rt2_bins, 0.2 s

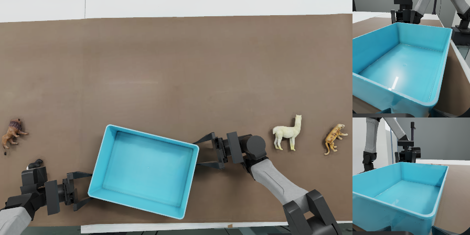R 394 -49 57, -18 98 2, 98 18 1, 67. L 295 297 47, 16 -96 -24, -99 -17 1, 65. Camera 409 8 865, 14 1 -99, -2 -100 -1

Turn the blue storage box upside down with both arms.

0 128 128 128 128 128 128 27 128 128 128 128 128 128 28
